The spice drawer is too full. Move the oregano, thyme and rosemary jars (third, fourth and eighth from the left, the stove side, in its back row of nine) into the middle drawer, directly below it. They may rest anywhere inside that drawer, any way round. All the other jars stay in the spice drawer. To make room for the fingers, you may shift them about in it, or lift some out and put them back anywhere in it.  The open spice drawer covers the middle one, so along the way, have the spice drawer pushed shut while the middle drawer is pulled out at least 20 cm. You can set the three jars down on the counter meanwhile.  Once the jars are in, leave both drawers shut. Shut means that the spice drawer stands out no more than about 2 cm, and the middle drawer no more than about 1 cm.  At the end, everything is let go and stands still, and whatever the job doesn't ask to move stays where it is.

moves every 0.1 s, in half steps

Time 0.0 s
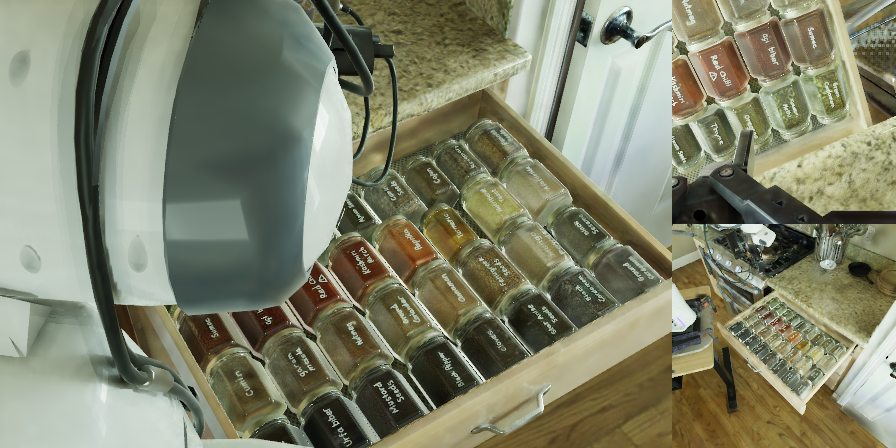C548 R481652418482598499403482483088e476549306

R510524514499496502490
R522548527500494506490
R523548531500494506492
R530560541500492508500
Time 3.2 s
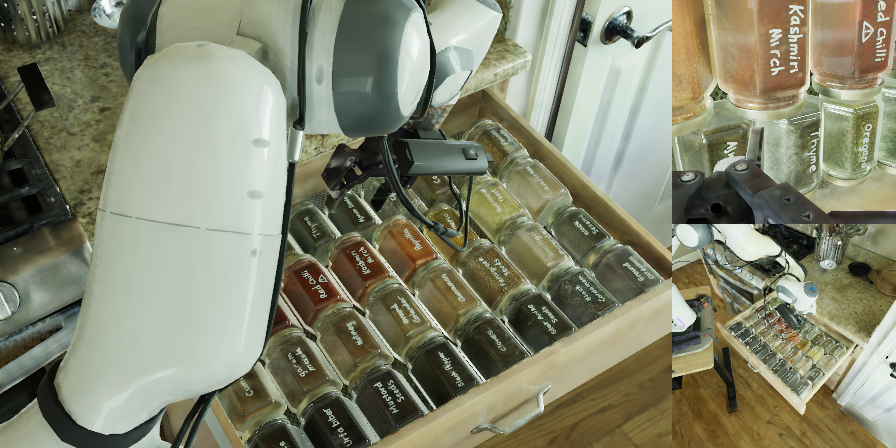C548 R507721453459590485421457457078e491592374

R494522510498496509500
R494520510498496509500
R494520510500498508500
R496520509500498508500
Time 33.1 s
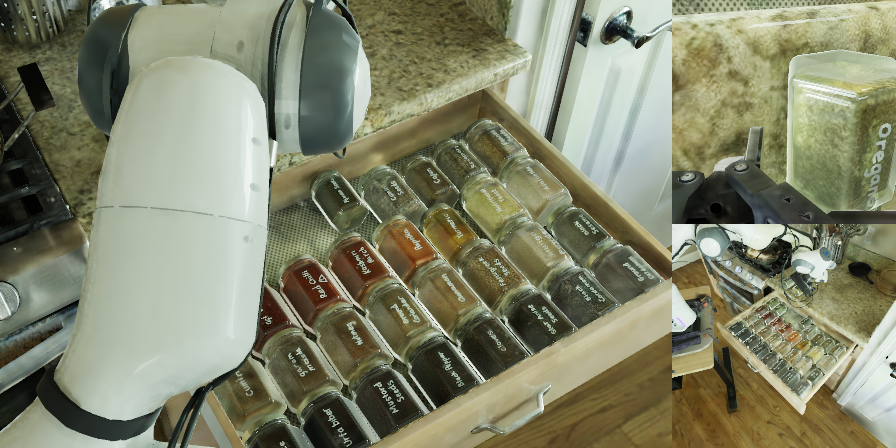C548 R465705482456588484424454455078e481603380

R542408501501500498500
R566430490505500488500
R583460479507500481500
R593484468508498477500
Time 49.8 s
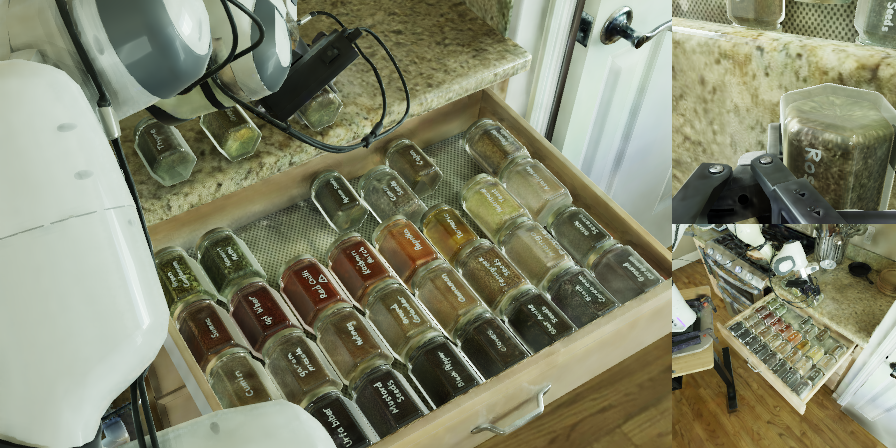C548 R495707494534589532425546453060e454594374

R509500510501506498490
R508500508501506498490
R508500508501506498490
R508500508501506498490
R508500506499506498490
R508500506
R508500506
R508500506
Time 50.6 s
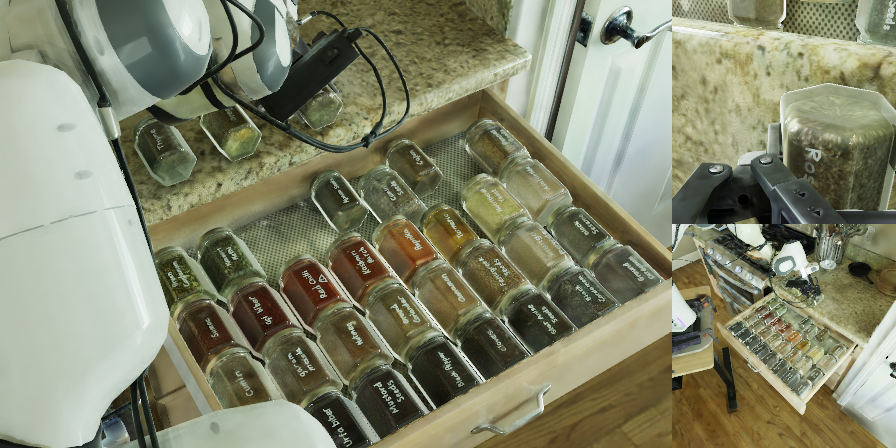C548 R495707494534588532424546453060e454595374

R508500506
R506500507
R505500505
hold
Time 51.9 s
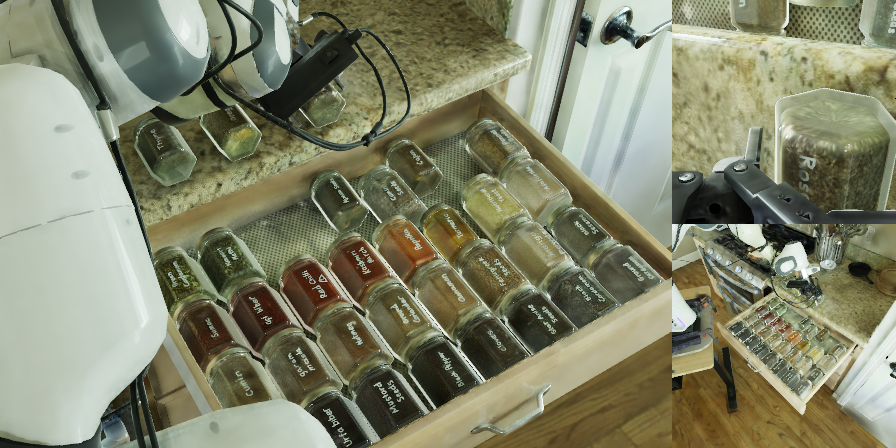C548 R496708495536588531424547455078e453596375

R499492502
R499490502
R499490502
R499490502
R499492502
R499492502
R498492501
R495466495
R489438491
R492420471
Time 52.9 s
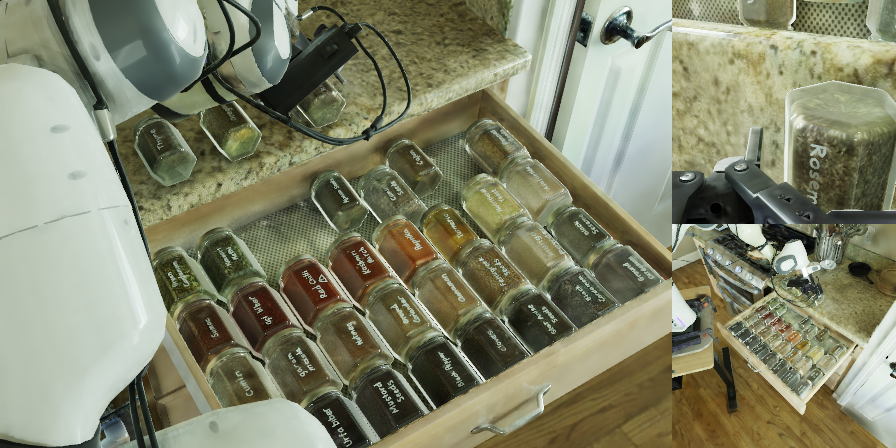C548 R497705496537588531424548455078e453595374

R499408451497498505500
R516432423496500507500
R533460402493498512500
R544482388491496513500
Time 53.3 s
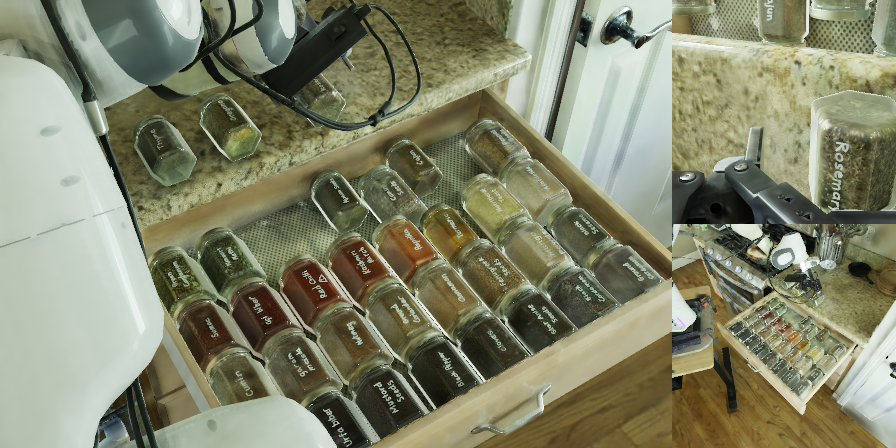C548 R501697489536588529423546457078e454587370

R531492408493494512500
R528494413497492511500
R526494414497492513500
R529494409498492515500
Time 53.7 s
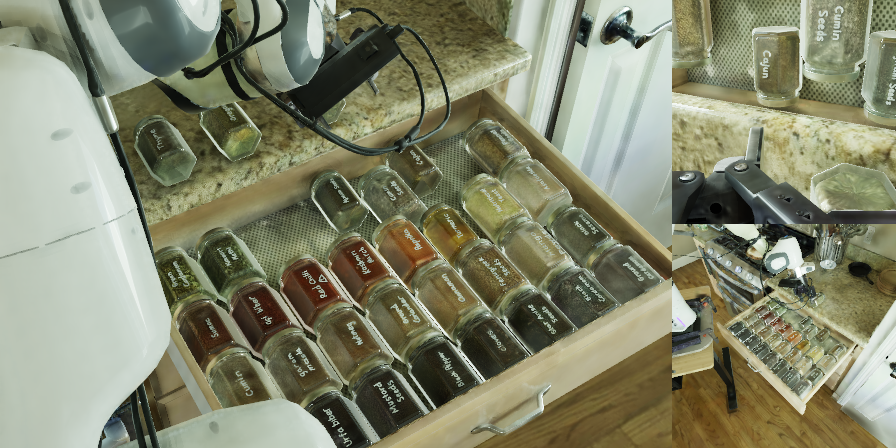C548 R509698478535590525421542456078e458581367

R518490424500492515500
R520488424500490515500
R521488419500490516500
R525490412500490516500
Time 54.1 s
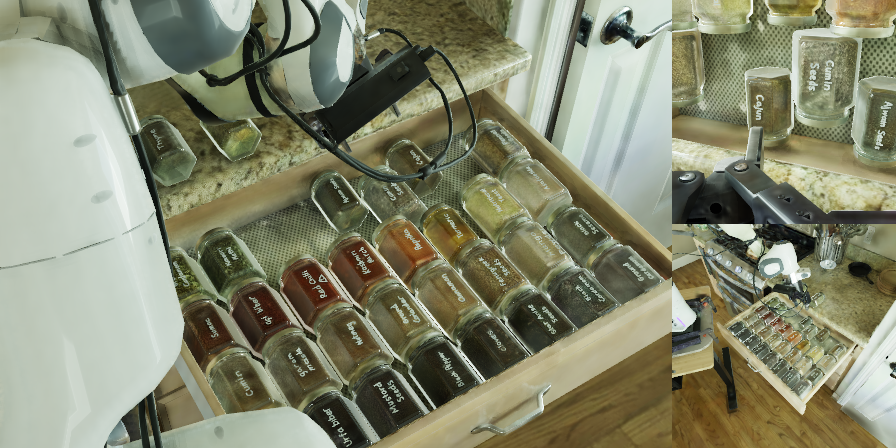C548 R516699468531593522420538454078e463576363

R517488427502492514500
R516488425504492513500
R515490421504492515500
R520496414502492516500
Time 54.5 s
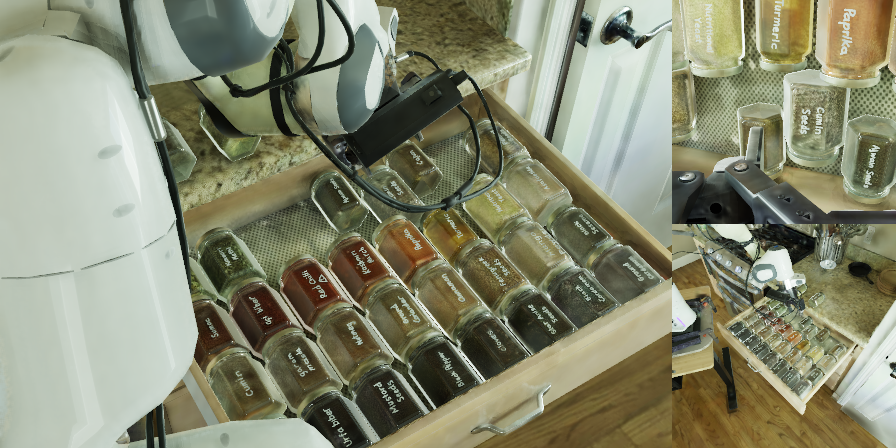C548 R522700457527594520418533453078e469571360

R515492427504494513500
R517490427504494513500
R516490425504494513500
R521494417504492513500
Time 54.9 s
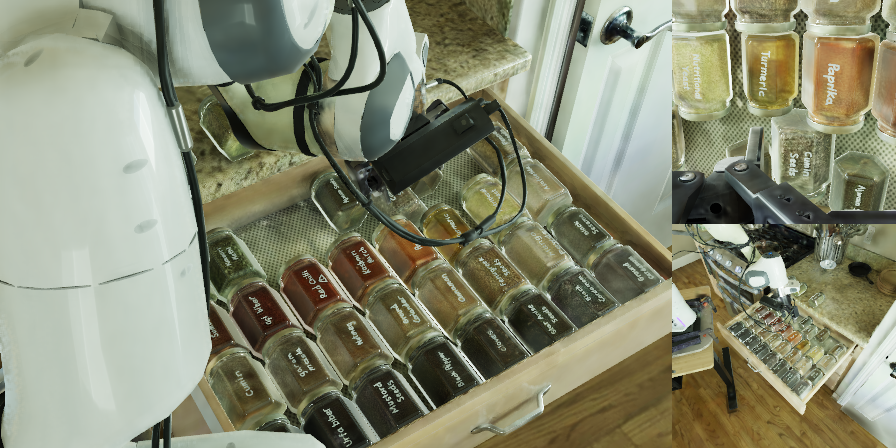C548 R528703447522596517416528453078e475568356

R516490431505492511500
R518490429505494511500
R519490426505494511500
R523492419505494511500
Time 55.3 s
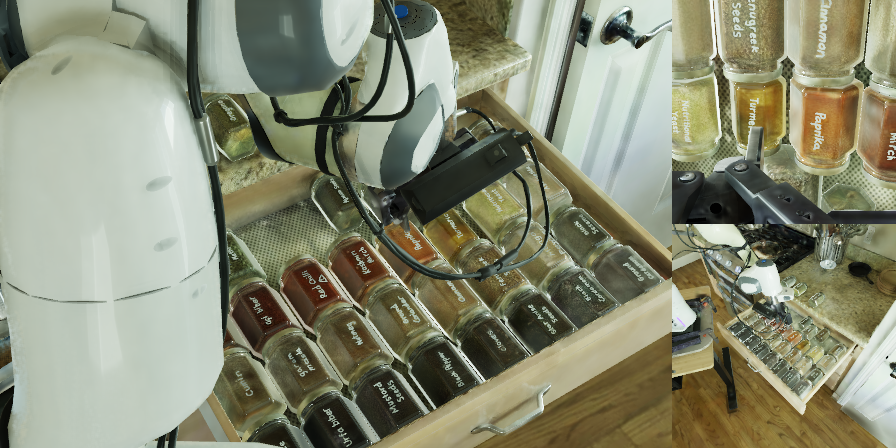C548 R533705436517597515415522452078e481566353

R519490433506494507500
R521488432506494507500
R521490428504494507500
R526492420505494509500
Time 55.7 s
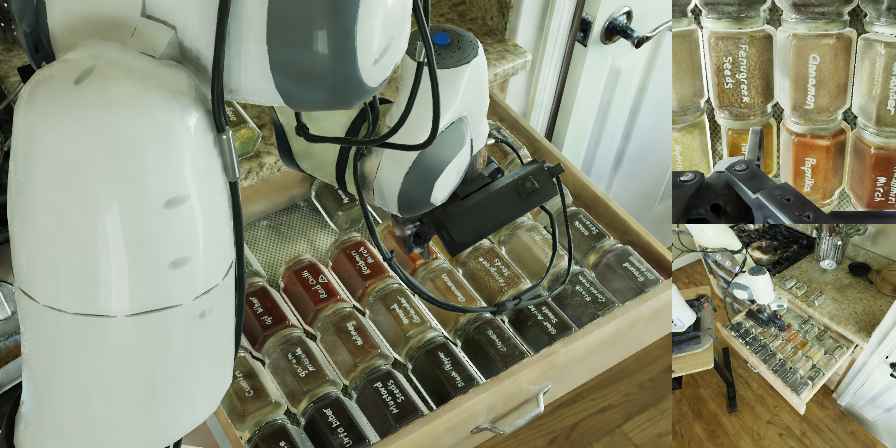C548 R539707426513598514415518451078e486564350

R521488434504494507500
R523488433504494507500
R524490429504494507500
R526492420503494510500
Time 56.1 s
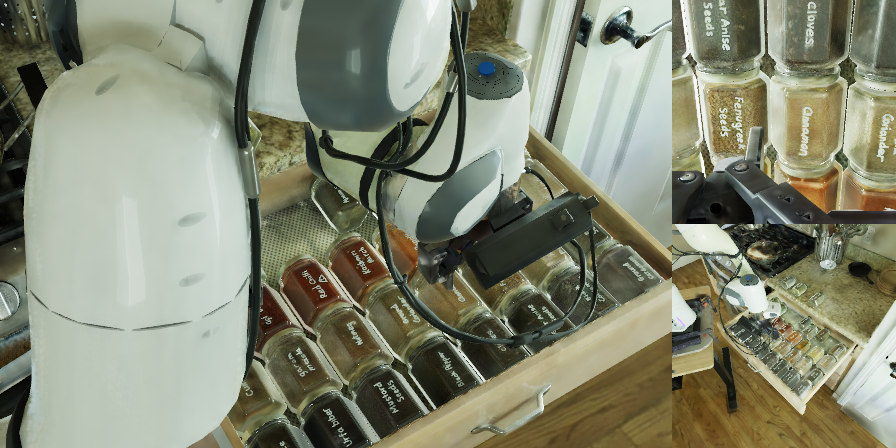C548 R545709416510599512414514451078e491563346

R519490434504496507500
R521488432502496508500
R520490430502494508500
R524492421503494510500
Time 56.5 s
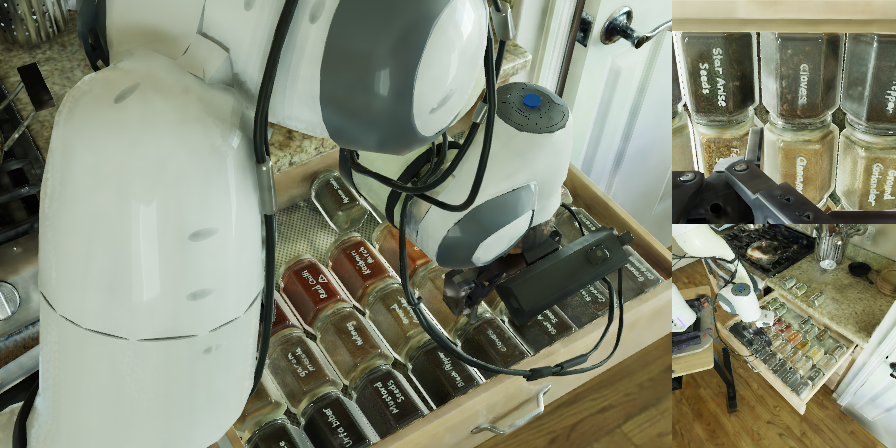C548 R551712405506599510414510451078e495563344

R517488435502494508500
R521488432502496508500
R521490432502496508500
R525492425503496510500
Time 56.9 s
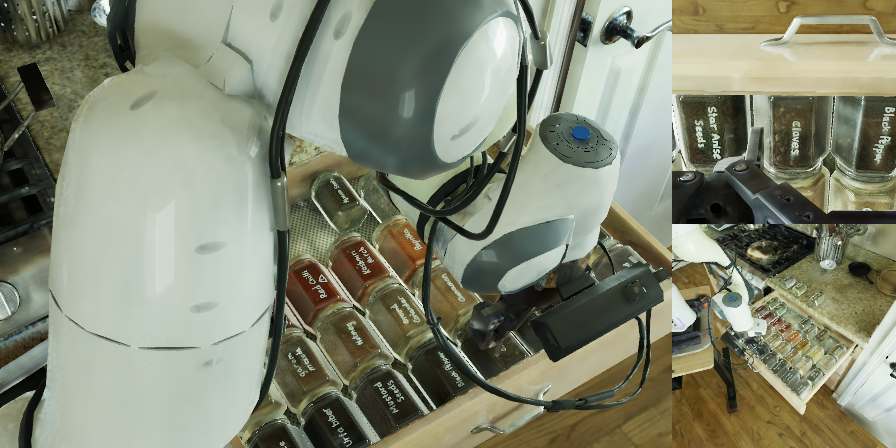C548 R557713395502600508413506451078e499563341

R518490439504496507500
R520498438502494508500
R519506443502494508500
R518510445502494508500
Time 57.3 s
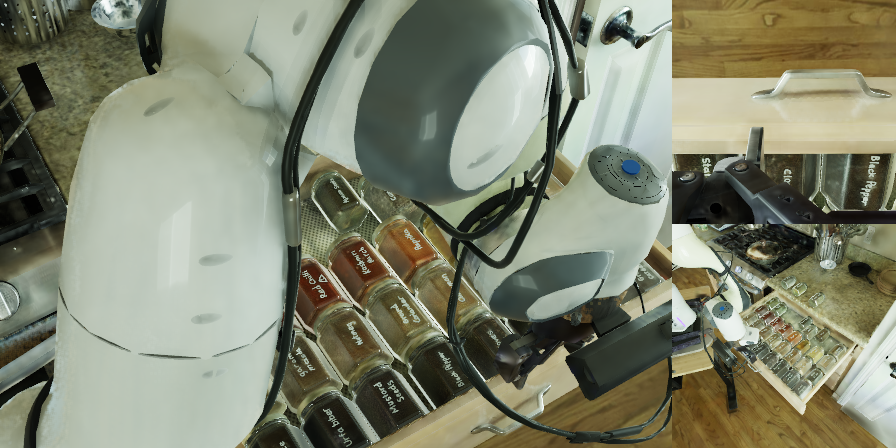C548 R562715384498600506413501451078e503563339

R519514449502496506500
R512508468503496503500
R506514484505496503500
R501518498506496500500
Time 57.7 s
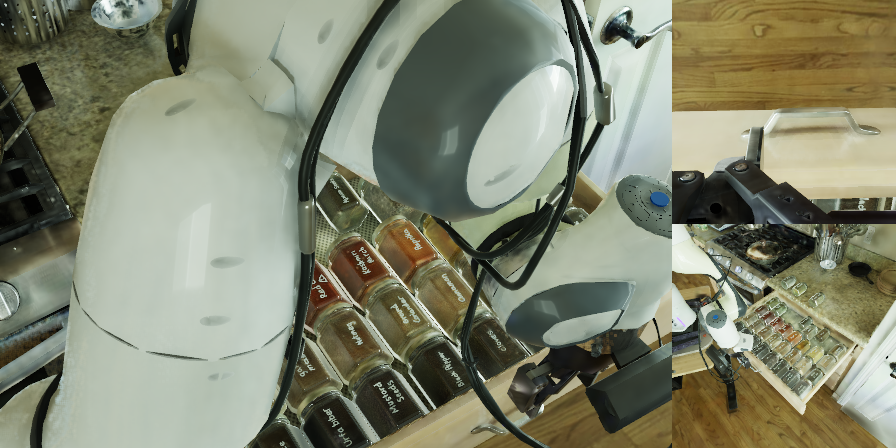C548 R564718378495600505413498451078e506564338

R501520502506496500500
R505520505506496498500
R511516503505496496500
R514514504507496496500
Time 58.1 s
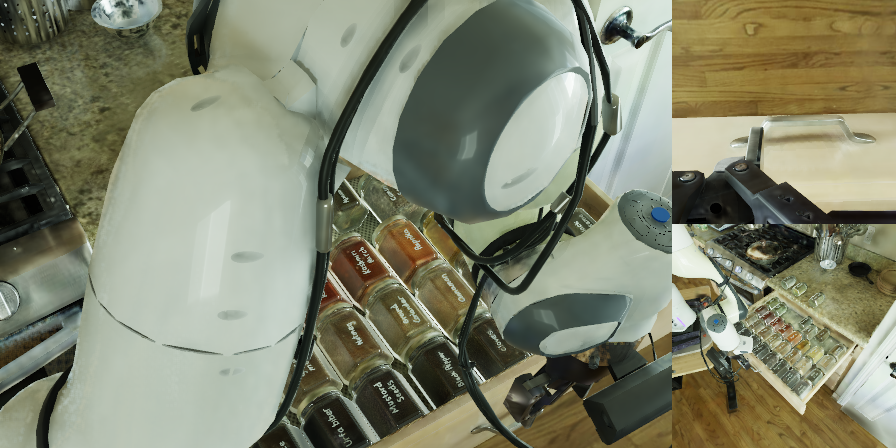C548 R563722377493600505413496450078e508566339

R514512504507496494500
R514512504507498494500
R514508504507498494500
R512504507507496494500
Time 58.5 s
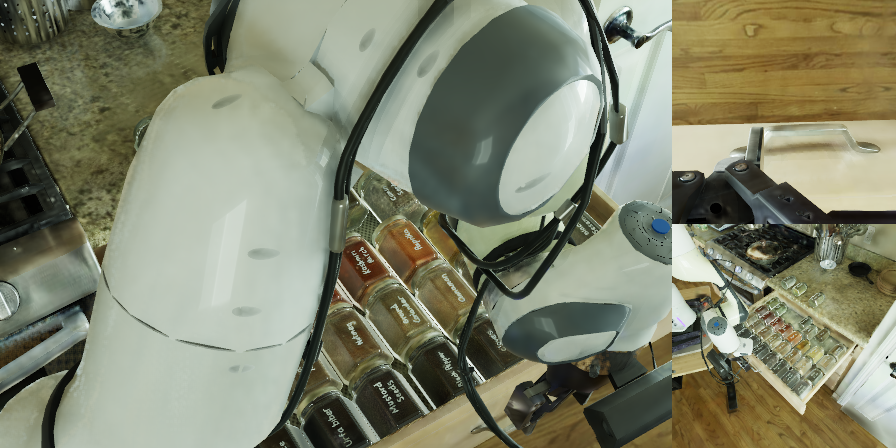C548 R564725376493600505413496450078e510567340

R510498507507496494500
R510494507507496494500
R508492508507498494500
R508492508507498494500
R508492508507498494500
R508492508507498494500
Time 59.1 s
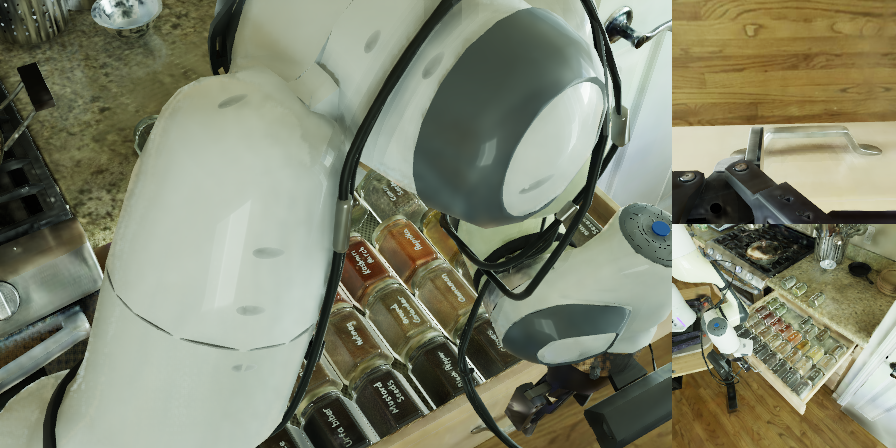C548 R564725376493600505413497450078e510568341

R510492507507498494500
R507494504505498496500
R502494499
R502496499
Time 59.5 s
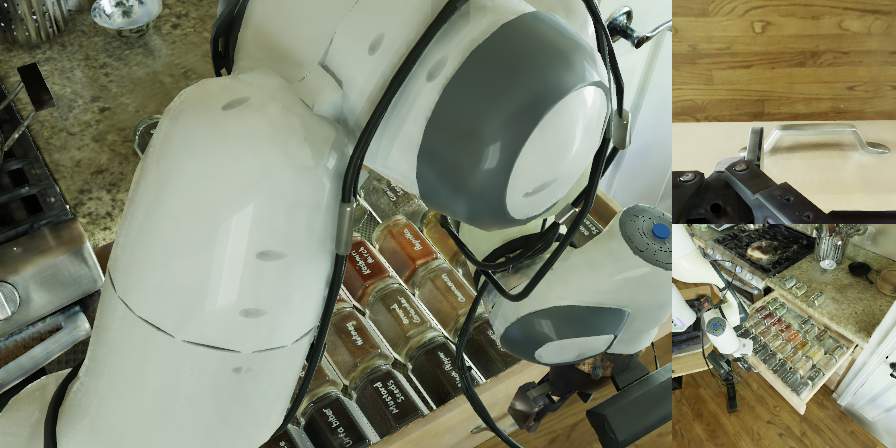C548 R565725377495600507413499450078e511568340

R500496500
R500496500
R501494502
R500494500
R500494500
R500494500
R500494500
R500494500
R500522500501498498460
R500552500501498498460
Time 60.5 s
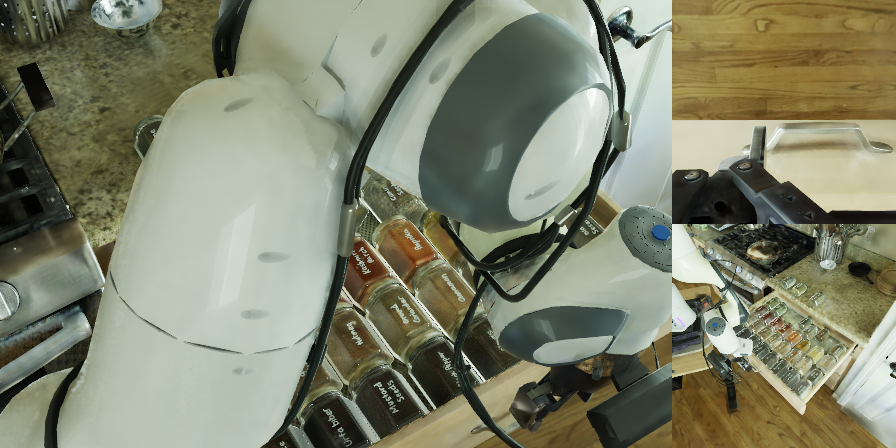C548 R565725378495600508414500449070e512569340

R497580497500498500460
R499602496498500501463
R504610499498500501473
R507614504500500500482
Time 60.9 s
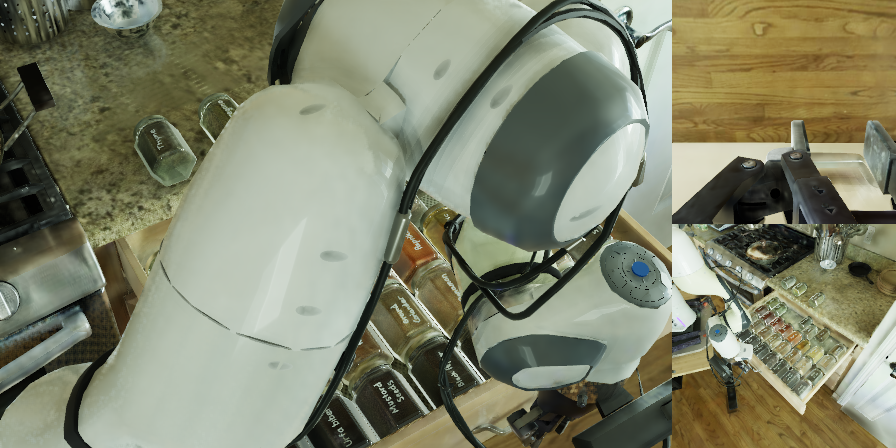C548 R564737376496600508414500449032e519576344

R506598513500500500492
R502582520
R496552530
R492530538502500501500
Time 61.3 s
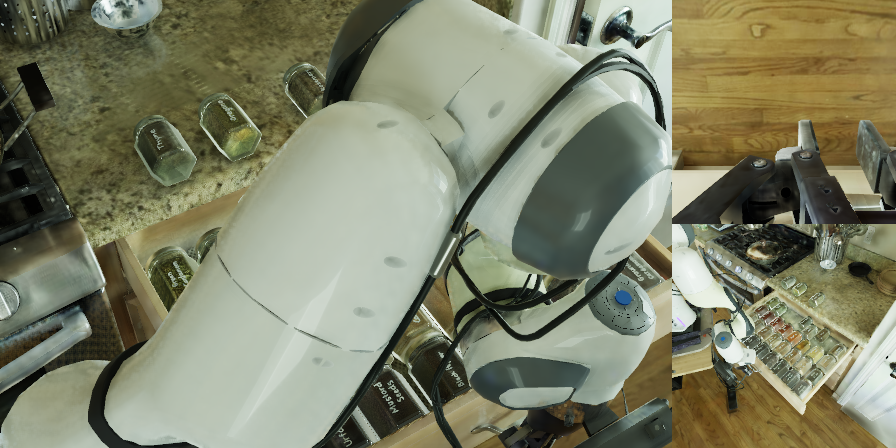C548 R563748378495600508414500449028e525585347

R488516541
R487508541
R479506545502502501500
R473508551
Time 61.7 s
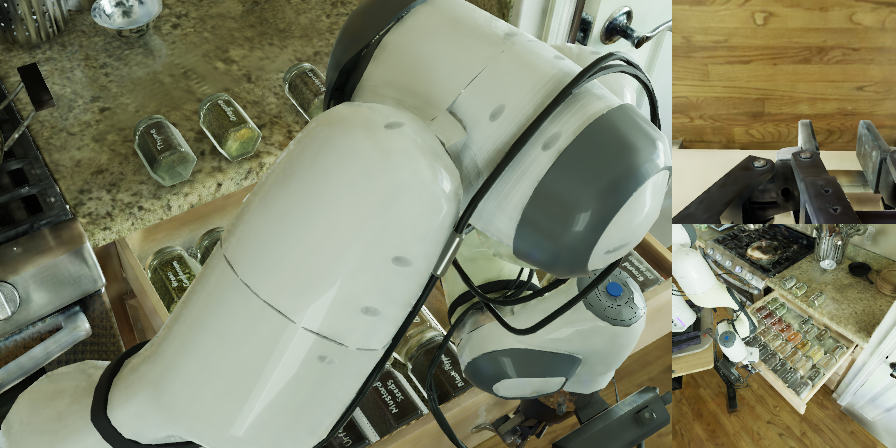C548 R562749383495599509414500448028e525586348

R461508569
R449508587503502503500
R438508606
R433506616505502505500
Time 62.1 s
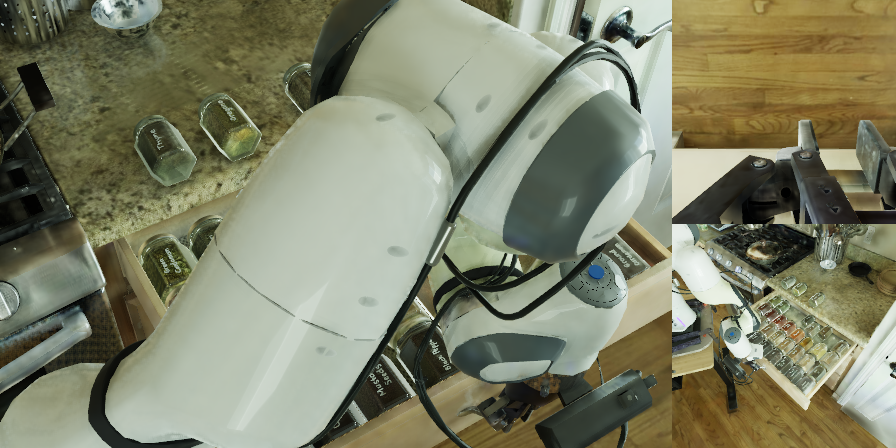C548 R557749390494599510414500448028e522586351

R433506616505502505500
R433506616505502505500
R435506611505502505500
R443506601504502505500
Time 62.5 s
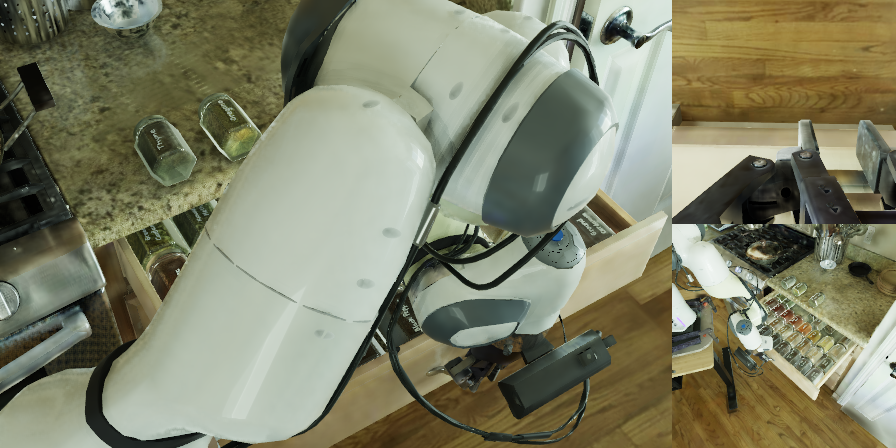C548 R548749405493599514415501448028e518588356

R446506596504504505500
R447508592504504505500
R449508585502504506500
R447508587502504506500
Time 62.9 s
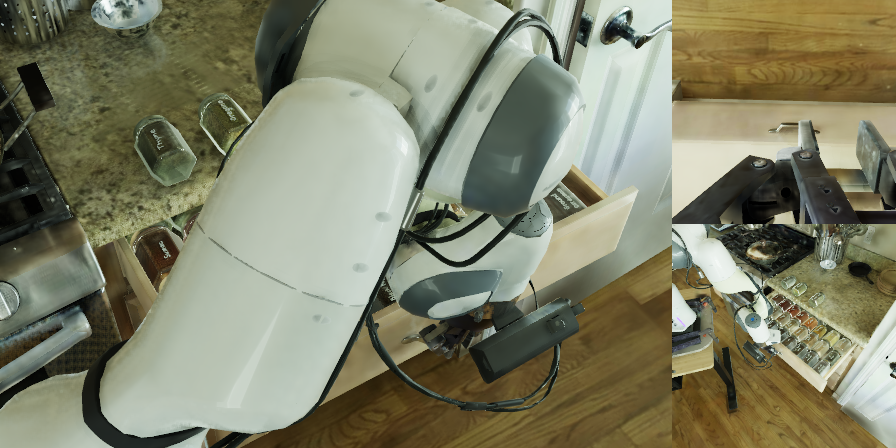C548 R541748417492598516415502448028e514589361

R445508592502504506500
R446508590502502506500
R443508595502502508500
R441508600502502508500
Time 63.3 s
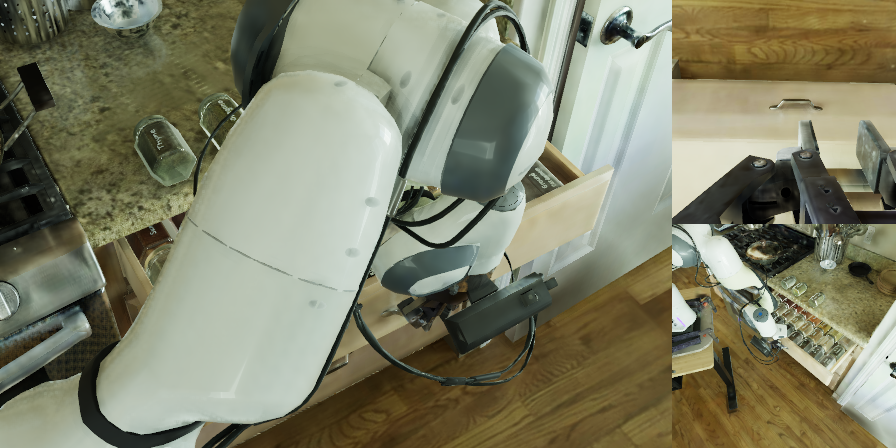C548 R535748428491598518414502448028e510592365

R443508595502502508500
R442508597502502506500
R442508599502502506500
R445508594
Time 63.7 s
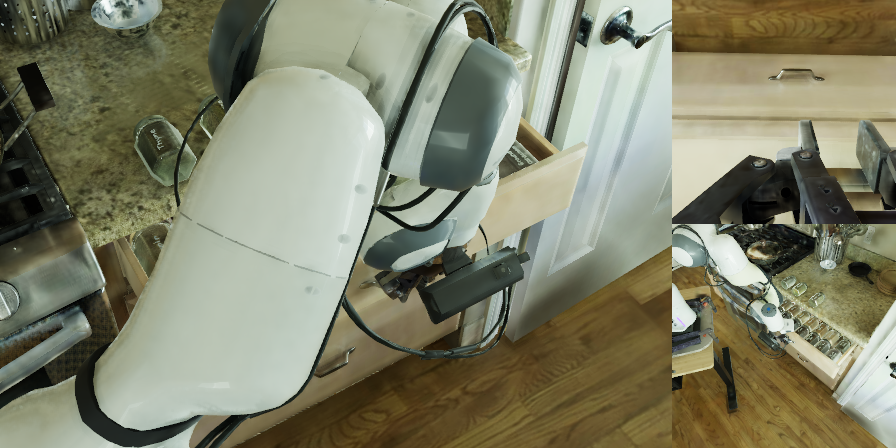C548 R527748441489597521414501449028e506595369

R445508594502502506500
R444508597
R447508592501502504500
R447508592
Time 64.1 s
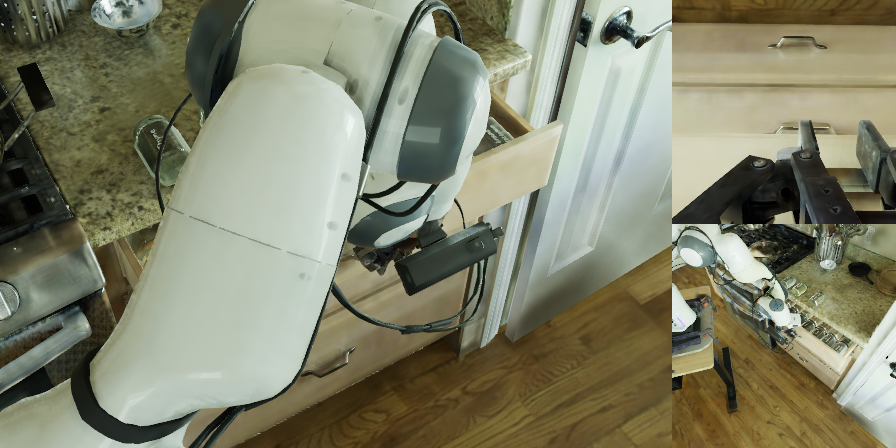C548 R520748453487596524414501449028e502598373

R445508594501500504500
R449508591
R447508594501500504500
R447508594
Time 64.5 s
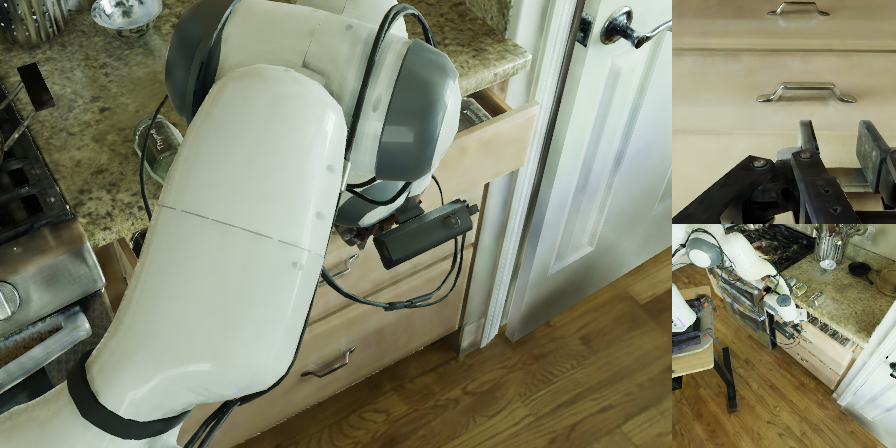C548 R513748465485595526414501449028e497603377

R450508589499500502500
R454508581
R460508571498500501500
R471510554
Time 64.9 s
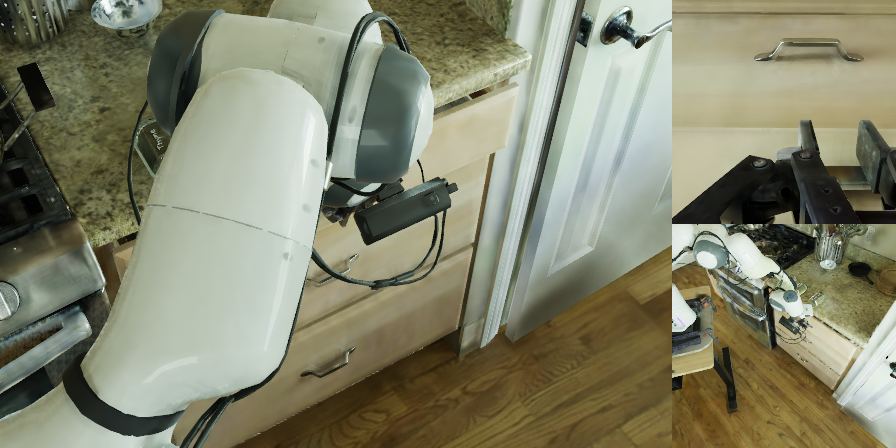C548 R506747476484595528414501449028e493607379

R477512544
R482514532
R486518525493500498500
R491520513493500498500
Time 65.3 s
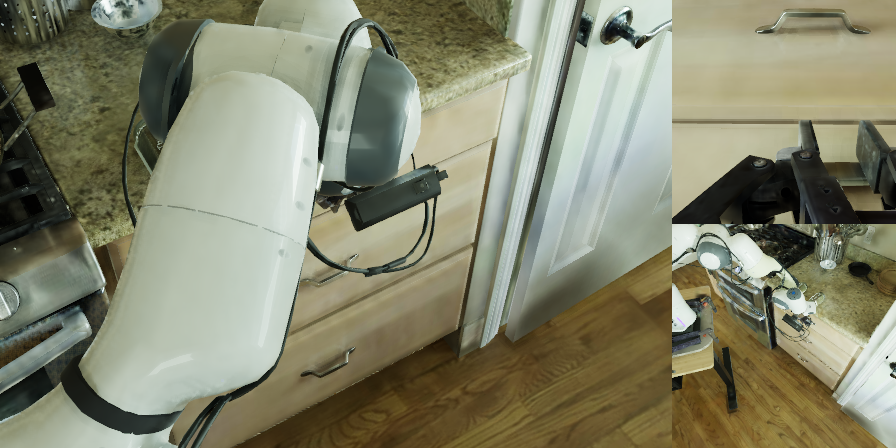C548 R504746481483594530414501449028e491610381

R491520511493500498500
R491518511491500498500
R487516514491498498500
R484514519493498498500
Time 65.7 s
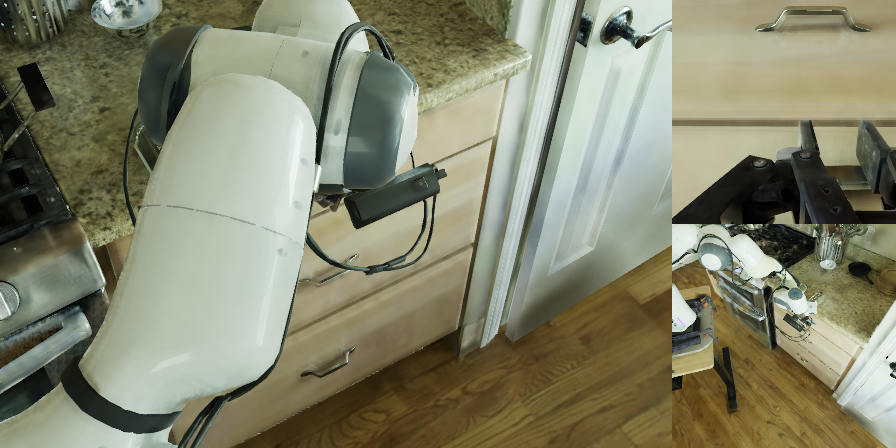C548 R503747482483594529414500449028e491611381

R483514519493500498500
R484512517495500497500
R485512514
R485510514
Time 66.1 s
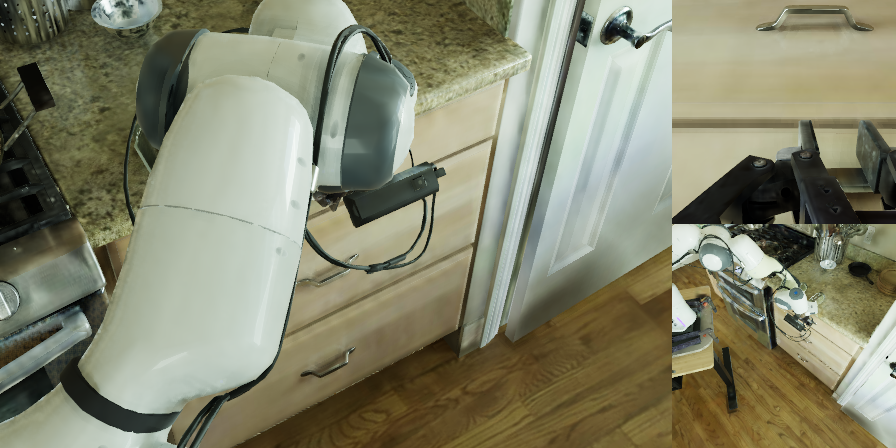C548 R503748483483594528414500449028e490612382

R485508513
R485508513
R485508513
R485508513
R485508513
R485508513
R485508513
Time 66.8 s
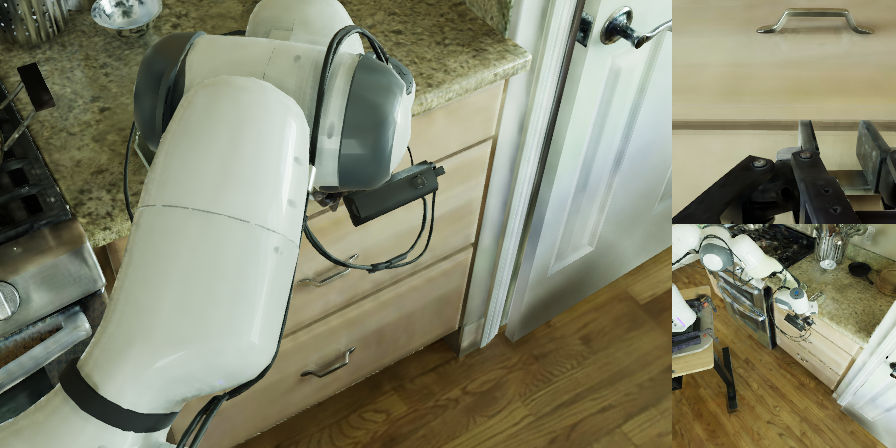C548 R503748483484595527414500449028e489613382

R485506513
R485502513
R484500511
R486500510
R486500510
R486500510
R486500510
R486500510
R484500511
R486500510
R486500510
R490502501498510507500
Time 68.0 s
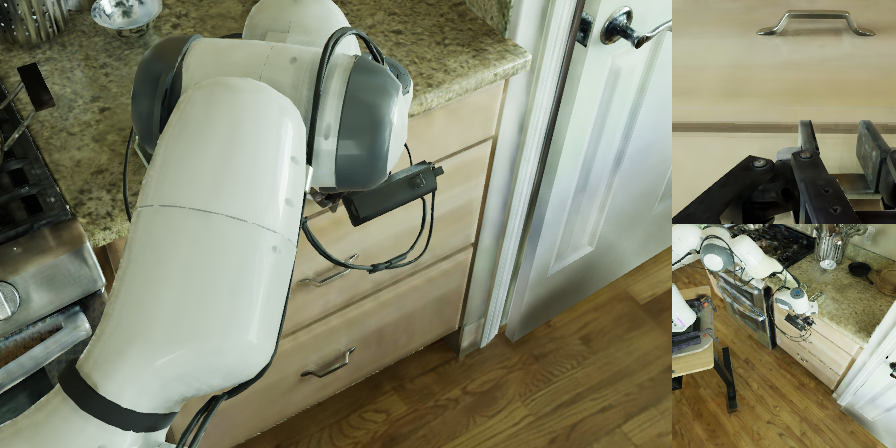C548 R503749483485595527414501449028e489613382

R493506491497518511500
R497510476497530518500
R504514462496540522500
R509518450495544526500
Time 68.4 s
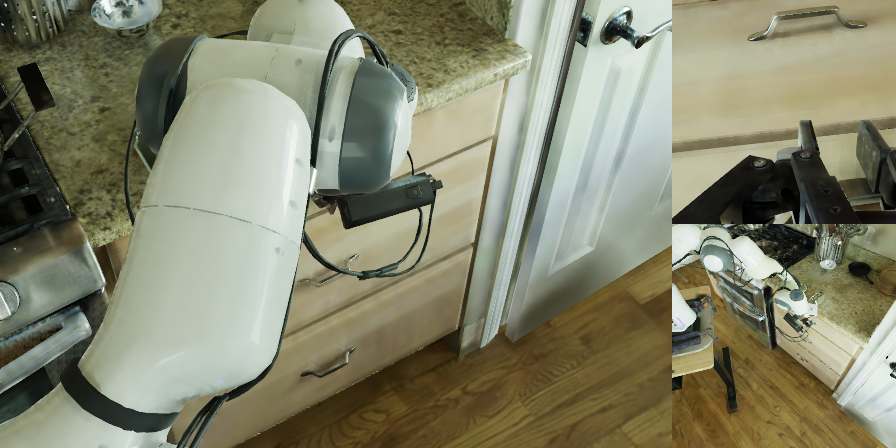C548 R503750482481594528408493461028e490614382

R516520437493548527500
R519524434493548527500
R519524434492550525500
R514526440492550525500
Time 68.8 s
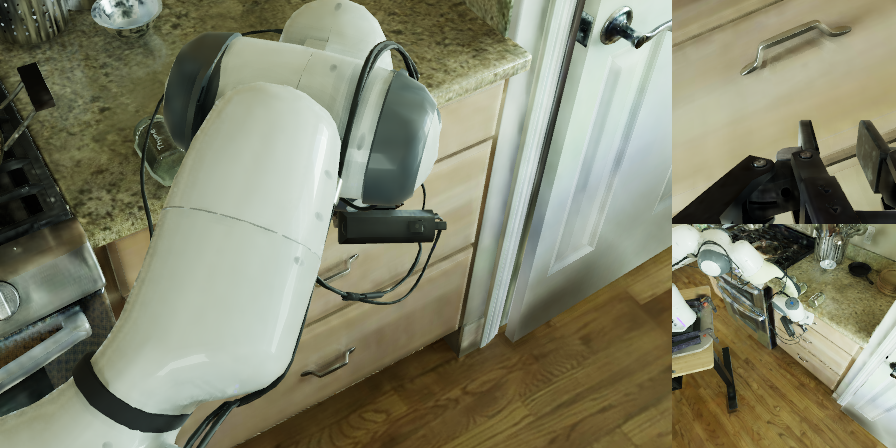C548 R505753477475592530403479484028e496614380

R510530445492548525500
R505534451492548525500
R505538457492548525500
R502544464492550523500
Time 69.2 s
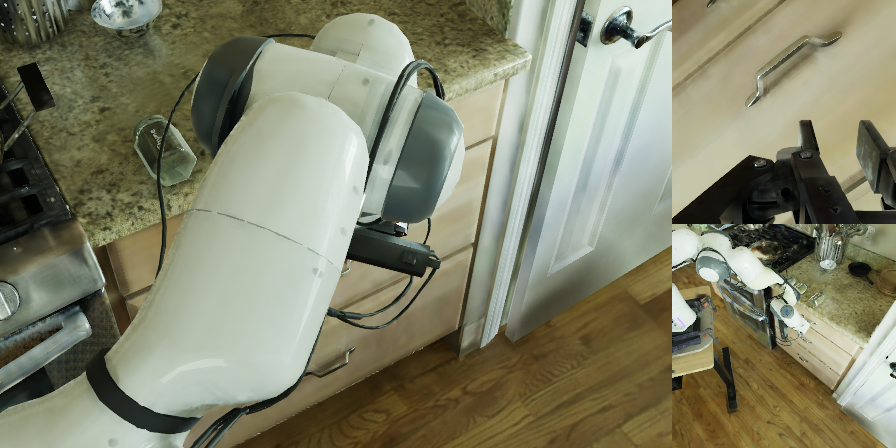C548 R506758473471589534406466507028e501616379

R500546471492550523500
R498550480492550523500
R497554488492550525500
R498558499492550525500
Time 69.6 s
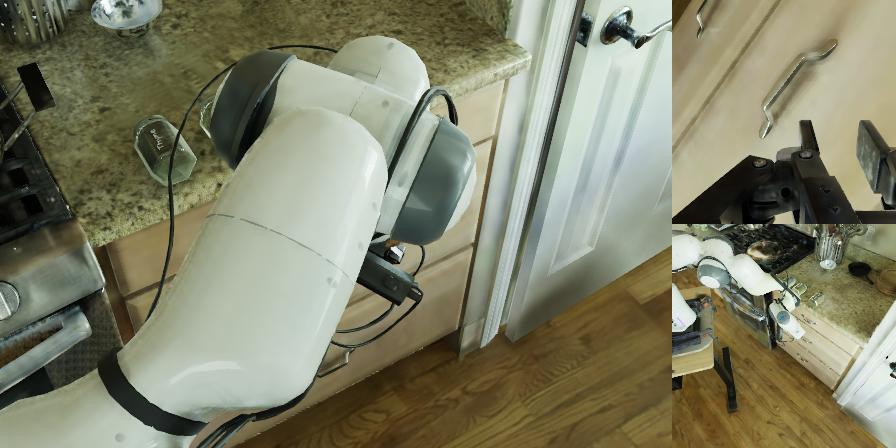C548 R505764471468587537416456530028e504621379

R499562502494550524500
R500564506494552522500
R500564506494552522500
R500564508494552524500
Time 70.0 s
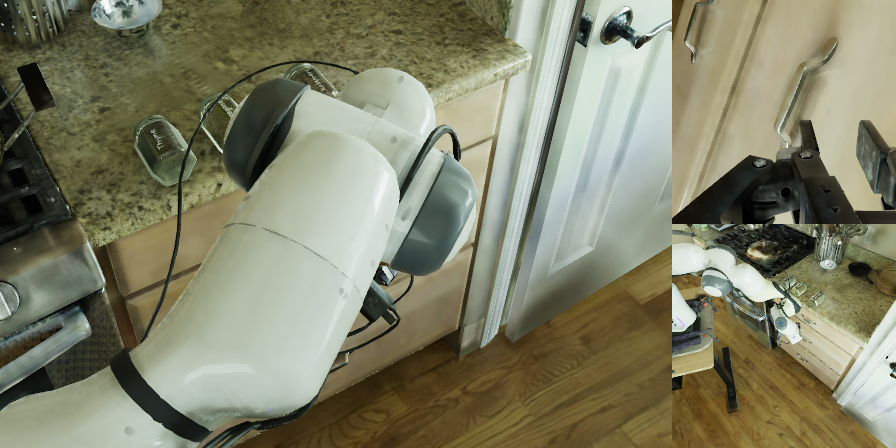C548 R503772472467584542431448550028e505630379

R500564508494552524500
R503562510494550522500
R503560510494550522500
R495568518496538516500
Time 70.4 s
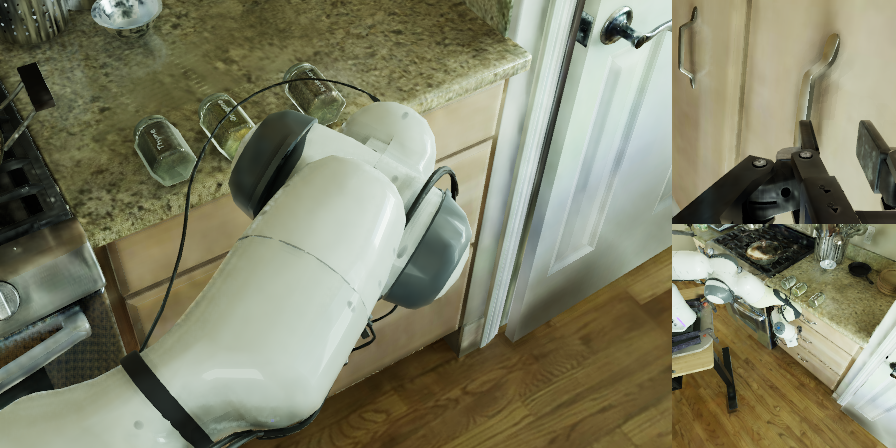C548 R502780474467581548451442565028e505639379

R490572524496526509500
R493560521497516503500
R489558522498510501500
R491554519
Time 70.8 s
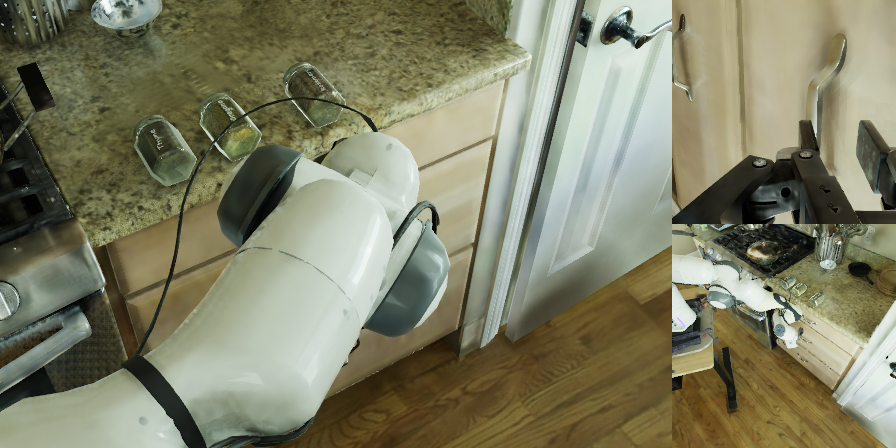C548 R500787478468580550459440569028e501649378

R494550516
R495546512
R496542509
R498536507
